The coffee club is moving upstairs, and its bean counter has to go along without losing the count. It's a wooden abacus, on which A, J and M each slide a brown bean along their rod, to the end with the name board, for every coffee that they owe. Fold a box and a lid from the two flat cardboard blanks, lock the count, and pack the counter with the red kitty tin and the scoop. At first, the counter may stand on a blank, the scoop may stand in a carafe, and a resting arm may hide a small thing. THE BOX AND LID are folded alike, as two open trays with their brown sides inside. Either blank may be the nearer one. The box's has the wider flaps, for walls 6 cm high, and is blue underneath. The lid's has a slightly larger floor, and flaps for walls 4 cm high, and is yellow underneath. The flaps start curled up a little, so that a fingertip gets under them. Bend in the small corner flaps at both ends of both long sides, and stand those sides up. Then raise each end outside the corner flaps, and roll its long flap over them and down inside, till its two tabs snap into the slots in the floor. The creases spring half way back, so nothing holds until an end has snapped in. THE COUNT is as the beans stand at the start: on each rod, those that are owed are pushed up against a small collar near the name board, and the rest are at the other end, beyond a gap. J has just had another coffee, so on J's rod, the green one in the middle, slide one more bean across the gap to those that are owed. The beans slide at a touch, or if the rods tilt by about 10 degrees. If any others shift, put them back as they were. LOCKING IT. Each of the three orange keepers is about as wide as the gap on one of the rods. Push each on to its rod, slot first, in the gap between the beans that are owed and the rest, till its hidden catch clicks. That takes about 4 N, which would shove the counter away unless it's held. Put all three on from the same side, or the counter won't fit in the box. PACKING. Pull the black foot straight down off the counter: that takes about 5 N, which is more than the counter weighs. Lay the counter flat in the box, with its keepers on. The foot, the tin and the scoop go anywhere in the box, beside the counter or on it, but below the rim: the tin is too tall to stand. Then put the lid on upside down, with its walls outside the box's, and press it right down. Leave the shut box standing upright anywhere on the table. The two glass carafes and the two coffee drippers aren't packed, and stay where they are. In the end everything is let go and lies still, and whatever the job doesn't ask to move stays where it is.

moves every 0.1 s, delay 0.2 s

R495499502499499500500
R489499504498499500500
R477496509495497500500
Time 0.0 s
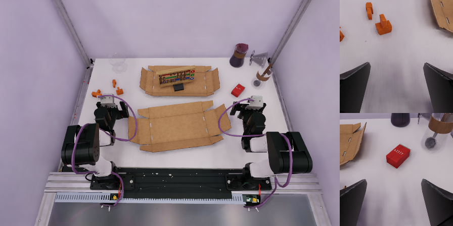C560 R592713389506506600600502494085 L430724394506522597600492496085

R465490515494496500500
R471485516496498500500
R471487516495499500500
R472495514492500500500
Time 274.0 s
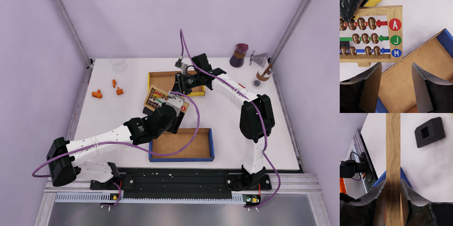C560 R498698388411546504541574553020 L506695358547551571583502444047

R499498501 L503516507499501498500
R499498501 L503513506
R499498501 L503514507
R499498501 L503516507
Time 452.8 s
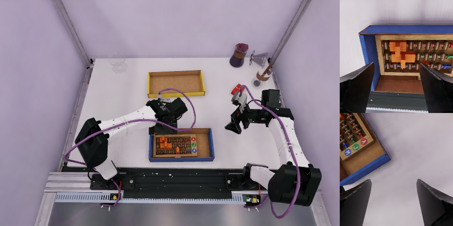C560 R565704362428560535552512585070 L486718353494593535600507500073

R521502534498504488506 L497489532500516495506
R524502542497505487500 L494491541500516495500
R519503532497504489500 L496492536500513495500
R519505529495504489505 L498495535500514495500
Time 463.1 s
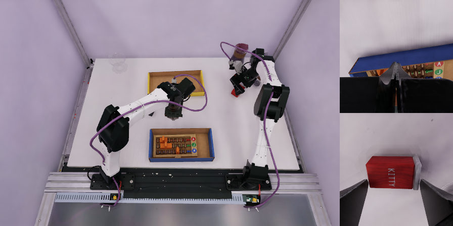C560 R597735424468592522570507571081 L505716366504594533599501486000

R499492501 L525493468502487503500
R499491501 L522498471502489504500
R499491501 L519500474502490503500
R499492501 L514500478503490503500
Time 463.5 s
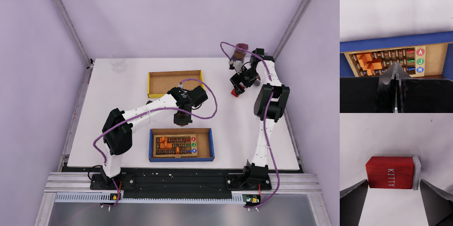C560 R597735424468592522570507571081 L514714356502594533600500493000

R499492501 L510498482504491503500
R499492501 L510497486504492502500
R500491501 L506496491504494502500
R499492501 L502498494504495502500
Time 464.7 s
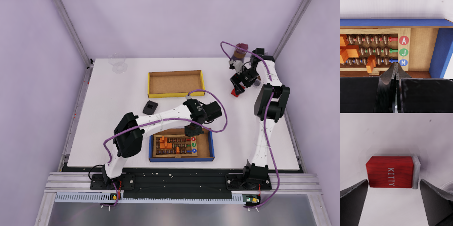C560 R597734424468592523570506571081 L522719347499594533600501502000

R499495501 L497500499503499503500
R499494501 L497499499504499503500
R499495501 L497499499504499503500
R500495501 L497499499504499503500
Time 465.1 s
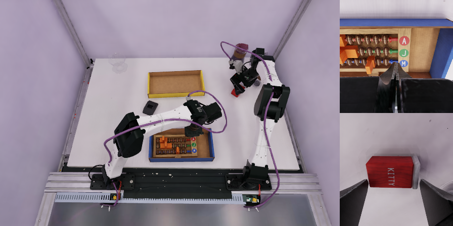C560 R597734424468592523570506571081 L522720347498594533600501502000

R499495501 L497499499504499503500
R499495501 L497499499503499502500
R500494501 L497499499503499502500
R500495501 L497499499503499502500
R500494501 L497499500503499502500
R499494501 L497499499503499502500
R500494501 L497499499502499502500
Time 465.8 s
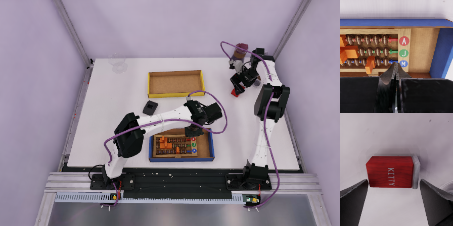C560 R597734424468592523570506571081 L522720347498594534600501502000

R500495501 L497499499502499502500
R499495501 L497499499502499502500
R499495501 L497499499502499502500
R499495501 L497499499502499502500
R499495501 L497499499
R500495501 L497499499502499502500
R499495501 L497499499
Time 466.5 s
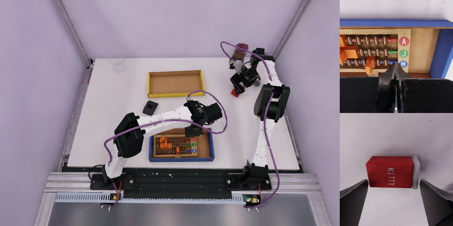C560 R597734424468592523570506571081 L522720347498594534600501502000

R499495501 L497499499
R499495501 L496499499
R500495501 L496499499
R500495501 L498499499
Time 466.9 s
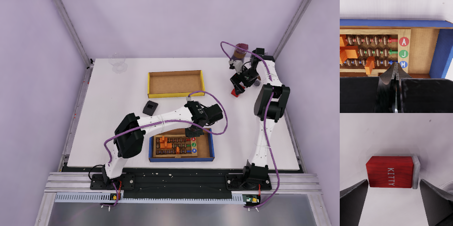C560 R597734424468592523570506571081 L522719347497593536600502503000

R500495501 L498500499
R499495501 L499500499
R500495501
R499495501 L489496509500504500537
R499495500 L478492519500507500537
R499495500 L470488527500509500532
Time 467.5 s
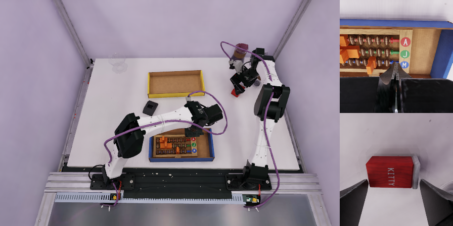C560 R597734424468592523570506571081 L522720347496593536600503503005

R499495500 L467479535500510497540
R499495501 L469473538501512494538
R499496500 L472474534501513494527
R499496500 L472481531500515494505
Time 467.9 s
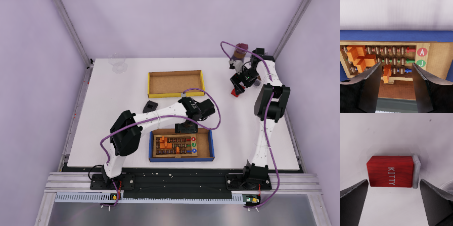C560 R597734424469592523570506571081 L512720354492593535600508499060

R499497500 L473486531499515495500
R499497501 L473489530499515495500
R498499501 L474490532500515494500
R497501502 L474491532501515493500
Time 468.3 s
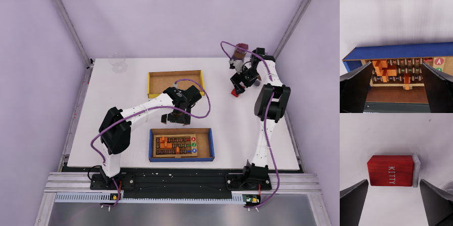C560 R597733424469592523570506571081 L500717365495594534599509490077

R497502502 L475491531501515493500
R496504503 L475491533502515492500
R496506502 L476491534502515492500
R496507502 L476491534503515492500
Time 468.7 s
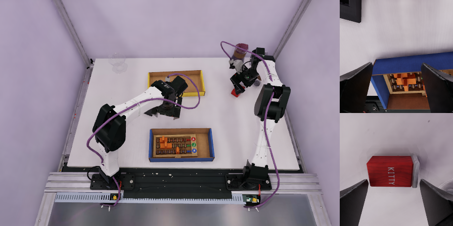C560 R597733424469592524570505571081 L490719374498595532598508482077

R496508502 L476492535503515493500
R496509502 L476495534503515493500
R496509502 L479497532503515493500
R496509502 L487498526503513493500
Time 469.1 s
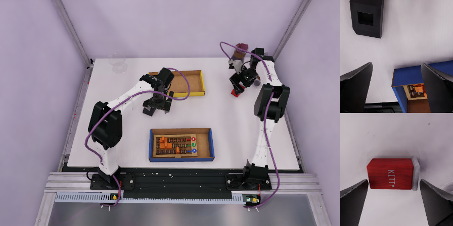C560 R596734425469592524570505571081 L481719382502595531597506475077

R497510501 L492502523503511494500
R497511501 L496505520502510494500
R497511501 L496508519502508494500
R497512500 L495508519502507495500
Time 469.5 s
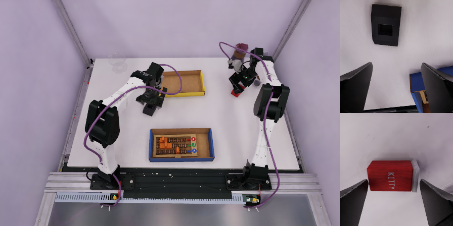C560 R596734425469592525570504571081 L474720389505595532594506468077

R497512500 L496506517502506495500
R497513500 L499505515502506495500
R498512499 L500505513502506494500
R498513499 L499504514502505494500
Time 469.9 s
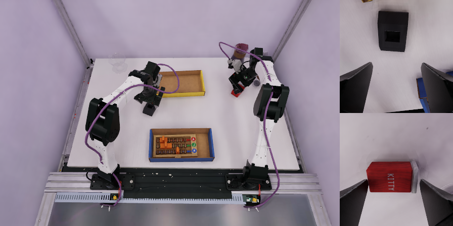C560 R595734426469591526570504571081 L471722392506595531593506465077

R498513499 L498503514502505494500
R497513499 L499504513502504494500
R497513499 L501503511502504495500
R497512499 L504500509502504495500
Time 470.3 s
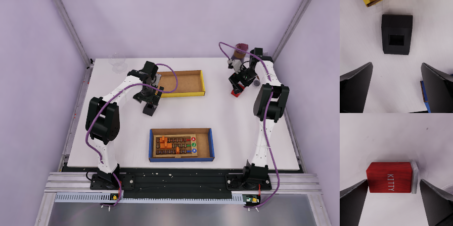C560 R595734426469591526570504571081 L469724394507595531593505464077

R498513499 L504500508502504495500
R498512499 L504500507502503494500
R498512499 L505499507502503494500
R498512499 L505499507501503494500
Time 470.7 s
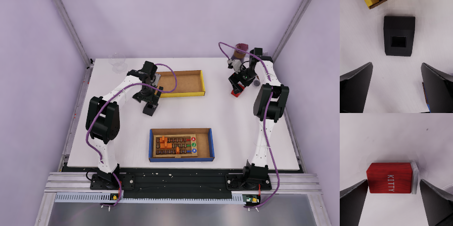C560 R595734426469591526570504571081 L469724394507595531593505463077

R498512499 L504499507501503495500
R498512499 L504499507501503495500
R498512499 L504498507502503495500
R499512499 L504497507502503495500
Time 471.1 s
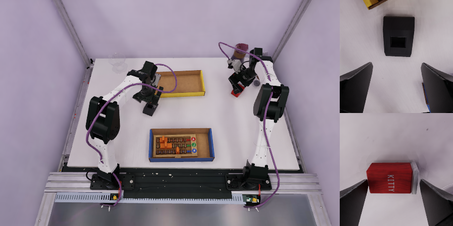C560 R595734426469591526570504571081 L469725394507595531593505463077

R500511499 L504497507502503495500
R501508499 L504497507502503495500
R501504500 L504497507502503495500
R501502500 L504497507502503495500
